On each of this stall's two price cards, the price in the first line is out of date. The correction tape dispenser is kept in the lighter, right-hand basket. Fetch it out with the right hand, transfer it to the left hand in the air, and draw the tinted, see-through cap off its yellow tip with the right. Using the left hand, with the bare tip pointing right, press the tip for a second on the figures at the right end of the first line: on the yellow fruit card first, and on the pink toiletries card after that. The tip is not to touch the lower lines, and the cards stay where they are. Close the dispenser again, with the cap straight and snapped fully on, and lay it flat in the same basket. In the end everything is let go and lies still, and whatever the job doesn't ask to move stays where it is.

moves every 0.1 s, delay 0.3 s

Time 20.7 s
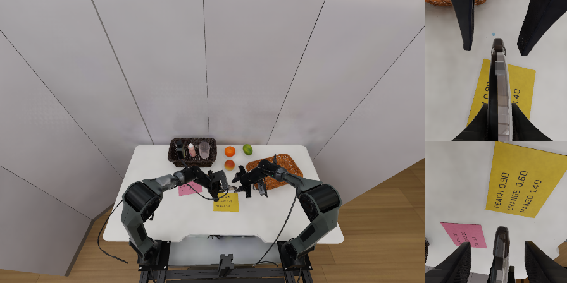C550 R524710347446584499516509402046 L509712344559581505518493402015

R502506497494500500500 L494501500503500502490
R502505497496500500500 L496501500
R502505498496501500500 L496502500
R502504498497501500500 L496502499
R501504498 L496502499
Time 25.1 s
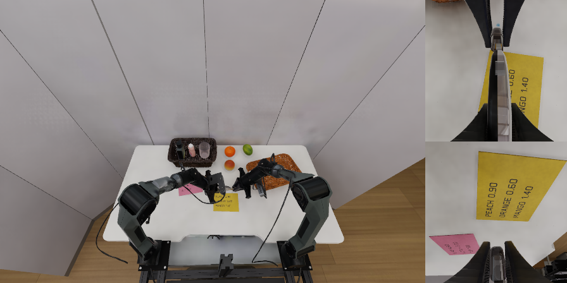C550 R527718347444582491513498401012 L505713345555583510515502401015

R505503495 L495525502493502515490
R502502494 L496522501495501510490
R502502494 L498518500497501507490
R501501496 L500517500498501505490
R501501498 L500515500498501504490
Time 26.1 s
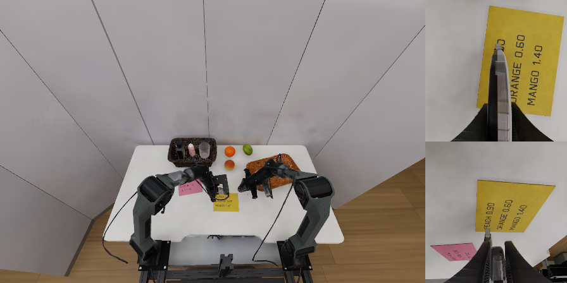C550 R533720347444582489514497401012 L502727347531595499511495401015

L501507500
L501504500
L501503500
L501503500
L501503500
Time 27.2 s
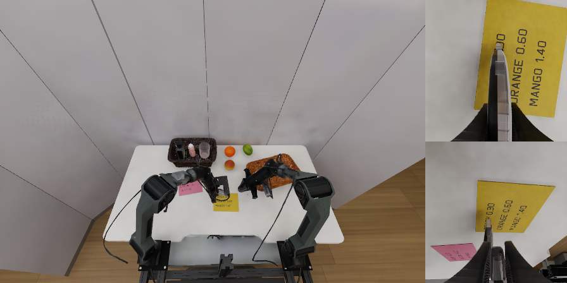C550 R533720347444582489514497401012 L502730347529596498511494401015

L500508498
L500507498
L499508498
L499509497
L499509496
L499509496
L499507497
L499506497
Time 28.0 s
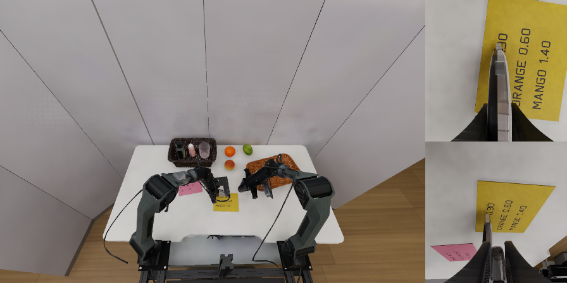C550 R533720347444582489514497401012 L502733347529596498512495401015

L498506497
L498506497
L498505497
L498504497
L498503497
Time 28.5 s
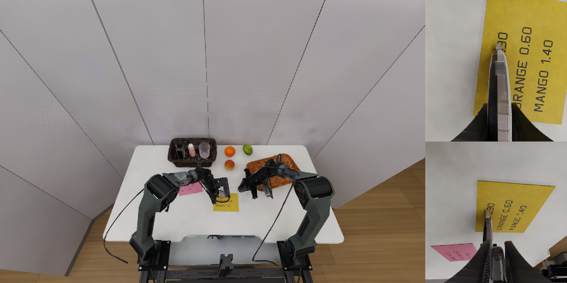C550 R533720347444582489514497401012 L502734347529596498511495401015

L498503497
L498502497
L498502497
L498502498
L498502498
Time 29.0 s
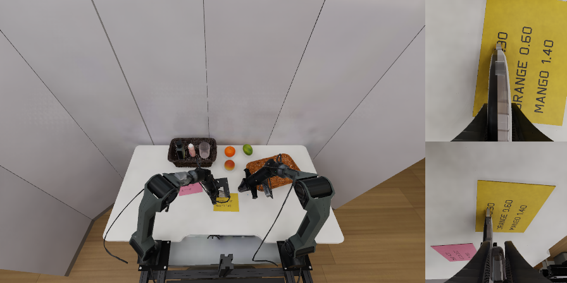C550 R533720347444582489514497401012 L502735347530596499512495401015

L498502498
L498502498
L498501499
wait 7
L500495499
L500489499
L487482504
L476476511501500500490
L472473517503500499490
L470475522505500498490
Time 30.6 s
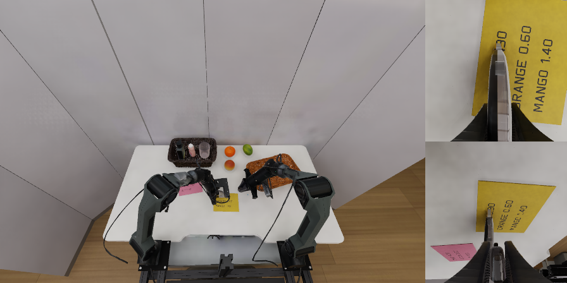C550 R533720347444582489514497401012 L499734346528596496511493401015

L467480523505500498490
L467483522505500498490
L466486522505500498490
L465487523505500498490
L466489523505500498490
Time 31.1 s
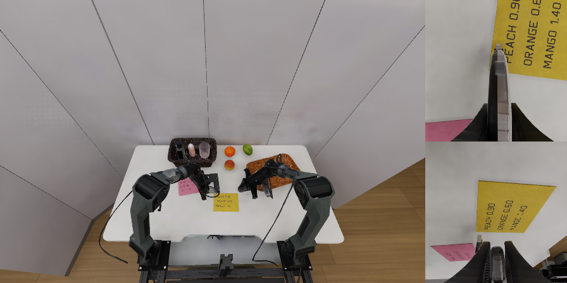C550 R533720347444582489514497401012 L486729351528596498512495401015

L466490523505500498490
L465491523506500498490
L466491522505500498490
L466492523505500498490
L467493523505500498490
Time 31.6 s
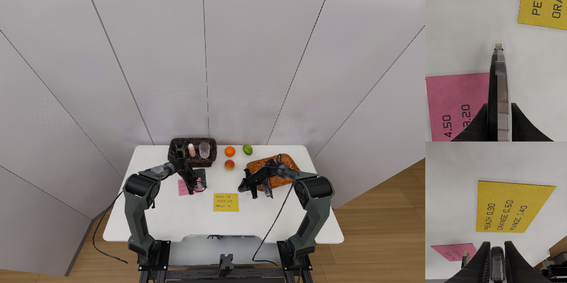C550 R533720347444582489514497401012 L470728358527596501512498401015

L469494523506499498490
L480494520505499498490
L484496519505499498490
L486497519505499498490
L487497519505499498490
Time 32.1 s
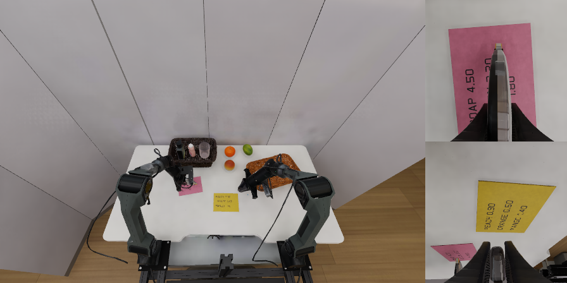C550 R533720347444582489514497401012 L454729364528596504512500401015

L489496520505499499490
L491495519505499499490
L493494518505499499490
L493494517505499499490
L494494517505499499490
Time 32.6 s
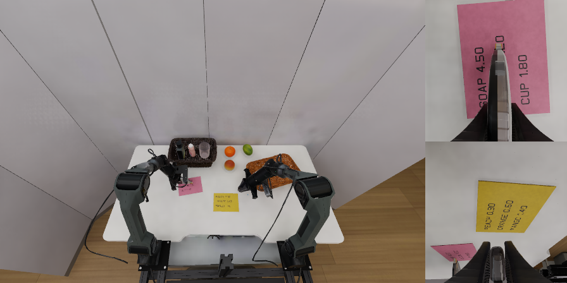C550 R533720347444582489514497401012 L449731366528596504512501401015

L494494516505499499490
L495494516505499499490
L497493515505499499490
L500492515505499499490
L501492515505498499490
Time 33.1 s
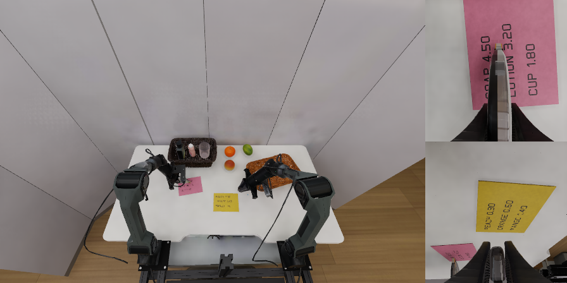C550 R533720347444582489514497401012 L446732367528596504511501401015

L501492515504498499490
L501491515504498499490
L501491514505499498490
L501493510504499499490
L501495506
L501496505
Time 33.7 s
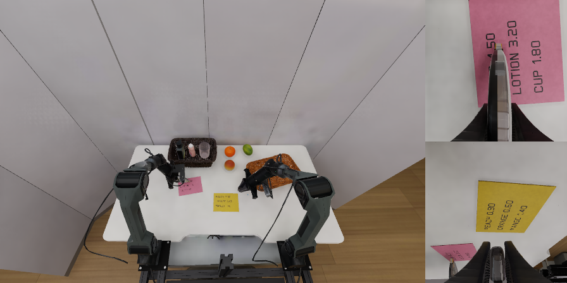C550 R533720347444582489514497401012 L446731369528596506512503401015

L500497503
L500498502
hold
hold
hold
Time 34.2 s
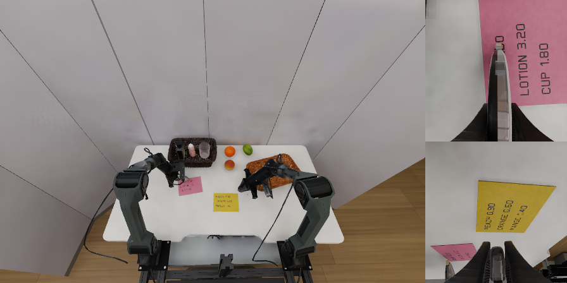C550 R533720347444582489514497401012 L446731371529595508512505401015

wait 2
L499504499
L498508498
L499509497
L499512494
L499514492
L499514492497500499490
L499513493497500500490
L499512493497500500490
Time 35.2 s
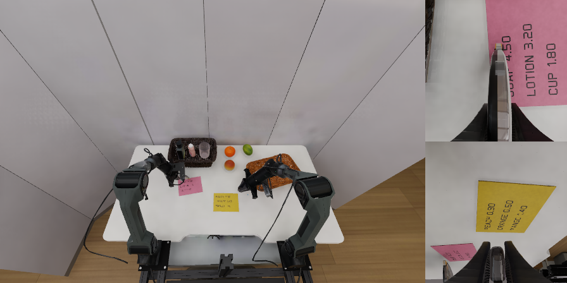C550 R533720347444582489514497401012 L446731372529595511513508401015

L500511493497500500490
L500511493497500500490
L500511493497500500490
L500510493497500500490
L500509493497500500490
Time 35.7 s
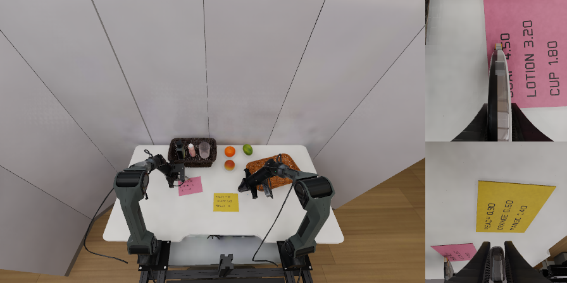C550 R533720347444582489514497401012 L445733372529595511513508401015

L500509493497500500490
L500508493497500500490
L500506494
L500504496
L500503497
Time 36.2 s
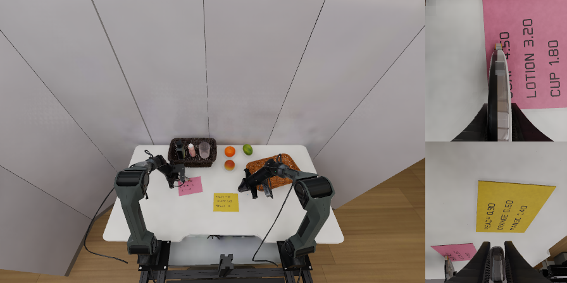C550 R533720347444582489514497401012 L445735371529595510513506401015

L500503497
L500502497
L500502498
L499502498
L499502498
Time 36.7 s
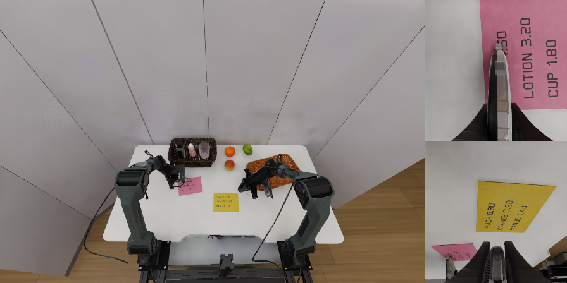C550 R533720347444582489514497401012 L445735371529595510514506401015

L499502498
L500502498
L500502498
L500502498
L499502498
L499501499
L500501498
L500501498
L500501498
hold
L500495499
L500489499
L509478494499501498490
L518468490500501497490
L524462491501500495490
L531461491503499494490
L534463490503499493490
L535465489503498493490
L538467488502498492490
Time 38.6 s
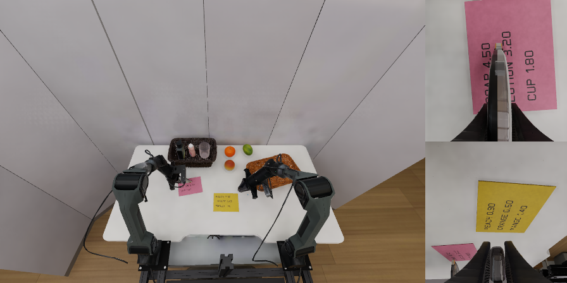C550 R533720347444582489514497401012 L450729365531595506512503401015

L540469487502498491490
L540471487502498491490
L541473487503498491490
L542474487503498491490
L541475488503498491490
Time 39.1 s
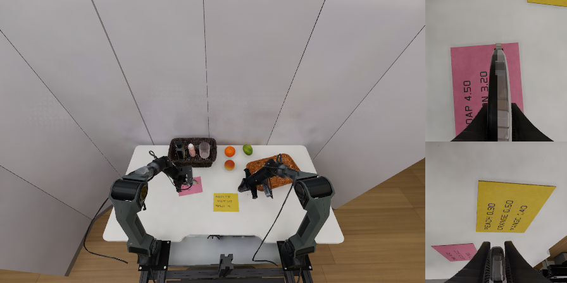C550 R533720347444582489514497401012 L465720357539592506512501401015

R497499499 L542476490504497491490
R494498499 L544477490504497490490
R492498499 L543478491504497491490
R490497499 L544480492504497491490
R489497500 L544481493504497491490
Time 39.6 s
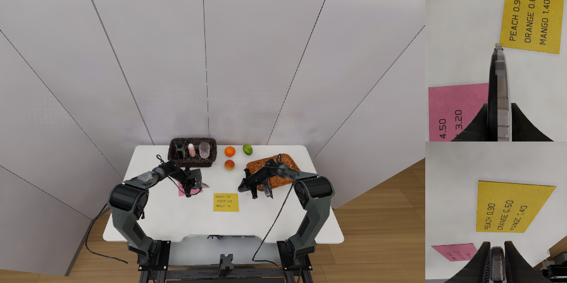C550 R533720347444582489514496401012 L480716349546589505512500401015

R490496501 L543482494503497491490
R492497501 L532483498503497493490
R493498501 L528485502503497494490
R494498502 L526488504503497494490
R494498502 L526489505503498494490
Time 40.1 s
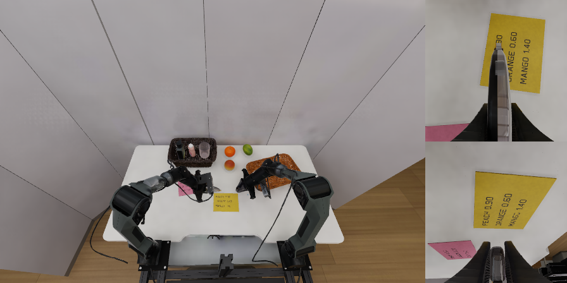C550 R529719346444582488515496401012 L493715344551586506513500401015

R495498503 L524488506503498495490
R495498503 L522487507503498495490
R495498503 L521485509504498495490
R496498504 L520485509503498495490
R496498503 L520485509503498495490
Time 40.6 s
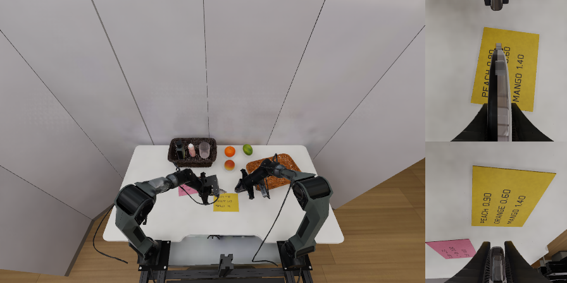C550 R528719345444582487515495401012 L498716342552585506513499401015

R496498504 L519485508503498495490
R496498503 L518484508503498495490
R497498503 L515484508503498495490
R497499503 L513483509503498495490
R497499503 L511483509503498495490
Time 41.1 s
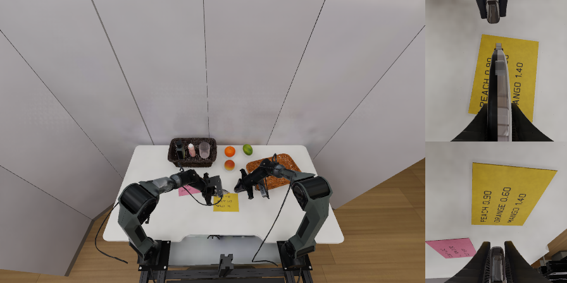C550 R527718345444582487515495401012 L502717342553585506513499401015

R498499504 L511483509504498495490
R498499503 L511483509504498495490
R499498502 L511484509504498496490
R499498501 L509485507503499496490
L506489505502499497490
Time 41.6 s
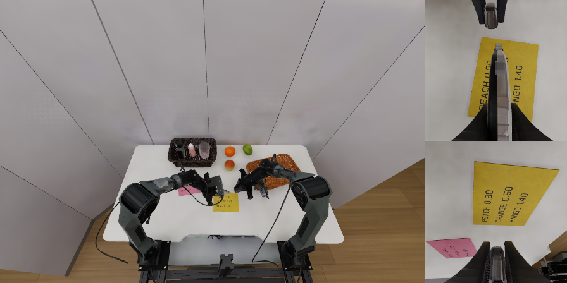C550 R527718346444582489515496401012 L503716342554584507514499401015

L503493502
L501496501
hold
hold
hold
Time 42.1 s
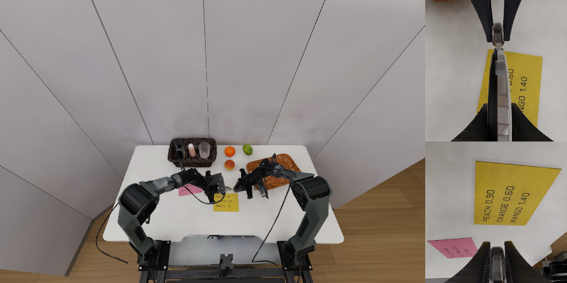C550 R527718346444582489514496401012 L505713344556582509515501401015

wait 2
R496498499
R493495499
R490494499
R490495499
R491496499
R492497499
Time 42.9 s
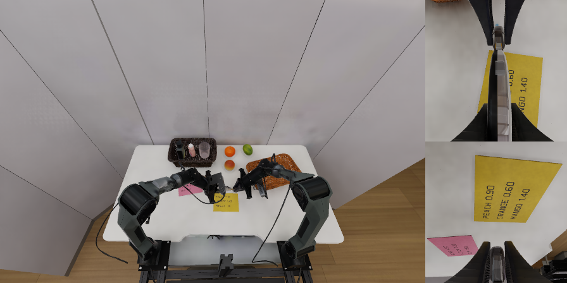C550 R524717346444582489514497401012 L505713344556582510515501401015

R496498500
R496498500
R494498499
R493497499
R492496499
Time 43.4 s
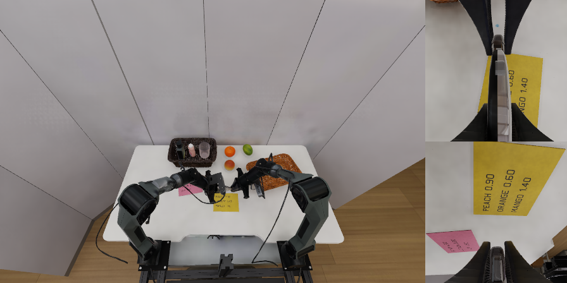C550 R522716345444582489513496401012 L505713344557582510515501401015

R494497499
R496498499
R496498499
R496498499
R496498499
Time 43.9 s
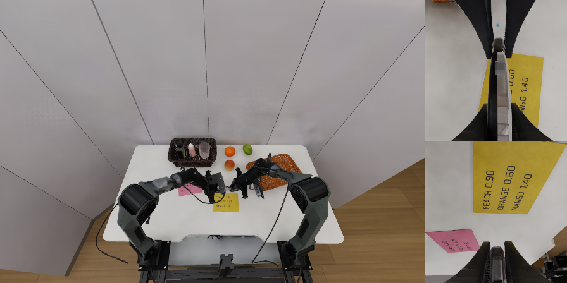C550 R521716345444582489513496401012 L505713344556582510515501401015

R497498499
R497498499
R497498499
R497498499
R498499499500500501540
R499499499499500501540
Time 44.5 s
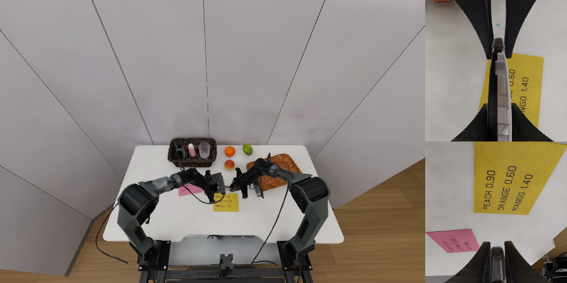C550 R521716346445583490514497401012 L505713344556582510515501401015

R501499500499500500540
R506502501499500499539
R513502499506503497525 L506500501494496498490
R519501497513505495510 L513499502488492497490
R524501498519507494500 L519499503483489495490
R526501500521507493500 L521499501479488494490
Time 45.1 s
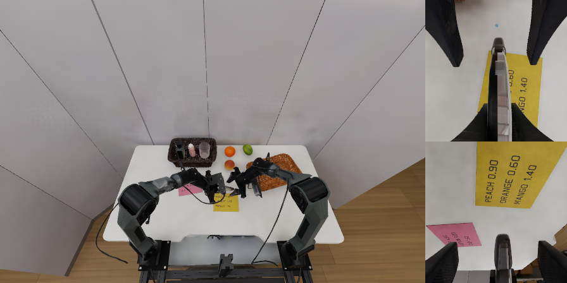C550 R519713345443582493513501401078 L506713345557582509517499401015

R527500503521506492500 L522499499478488494490
R526499504520505493500 L522499499478487494490
R525500506519503493500 L522498500478487494490
R524500506518501493500 L522498500478487493490
R521500507516500493500 L522498500478488493490
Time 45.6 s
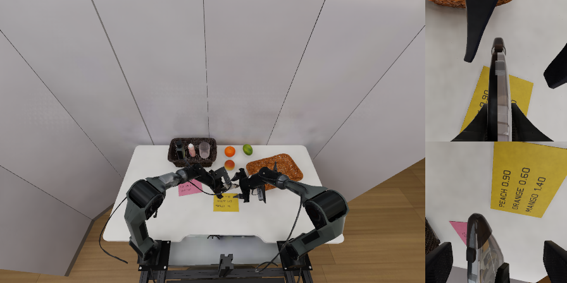C550 R524710345448583518506525403079 L514712346562578500531476408015

R520500508515499493500 L522498500478488493490
R518502508512498493500 L522497501478488494490
R516503508511497494500 L522497501478488494490
R514504507509496494500 L521497500479489494490
R513505507507497495500 L519498499481490494490
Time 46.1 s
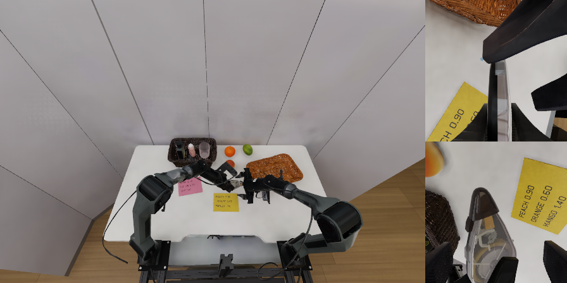C550 R529707347451579537508546412079 L525711347571570491544446428015

R512506506505498496500 L516498499484492495490
R512507504503499496500 L510498498490495497490
R512508503502500496500 L508498498492497497490
R511509503501500496500 L508498498492497497490
R511509503501499496500 L510498499491496497490
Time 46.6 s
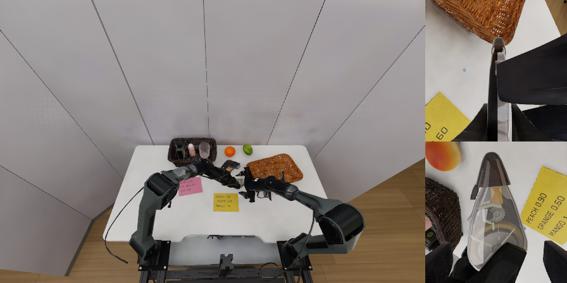C550 R530706349450577540514553416079 L531710348576564487549431447015

R511510503501499496500 L510498499490496497490
R511510503501499496500 L510498498490496497490
R510511503500499497500 L507499498493498498490
R511511502499500497500 L504499497496499499490
R510511501499501497500 L502499497
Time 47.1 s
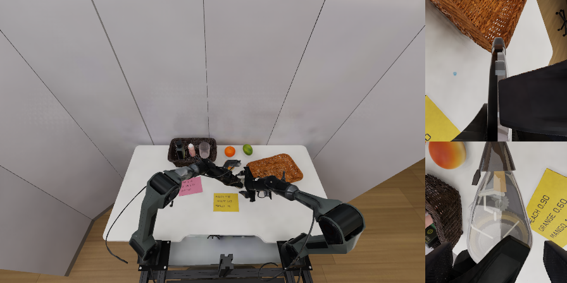C550 R530706349450576541517555418079 L534710349579559486550424459015

R510512500498501497500 L501499498
R510512500498501496500 L500499498
R508510499498501497500
R506507499499500498460
R504504500500500498460
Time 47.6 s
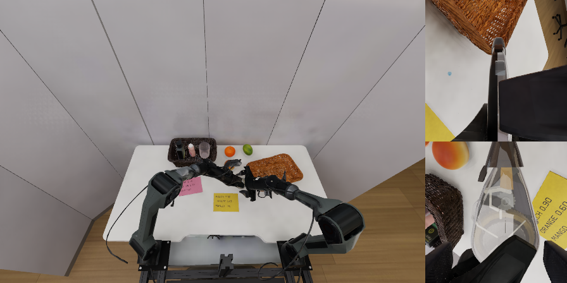C550 R531707350451576541517555418079 L535710348579559485550423461015

R502502500500500499460
R501501500500500500460
R501501501500500500460
R501501500500500499460
hold
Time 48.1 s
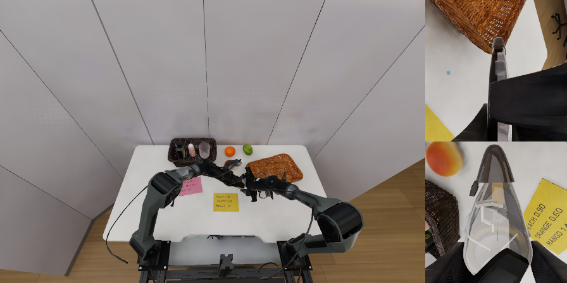C550 R532708350452578541518554418055 L535710348580559485550423461015

hold
hold
hold
L500499501500500500528
L500499501500500500528
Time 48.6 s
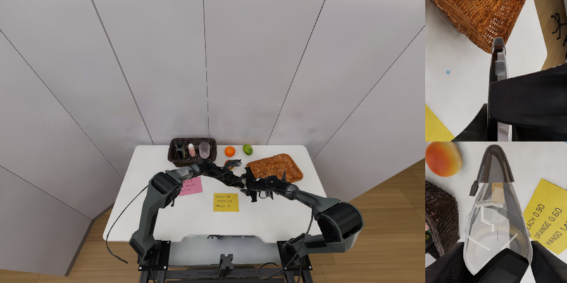C550 R532709350452578540518554417055 L535710348580559484549422461015

L500500500501500500522
R499498501
R498498501
R498498501 L499501502
R498498501
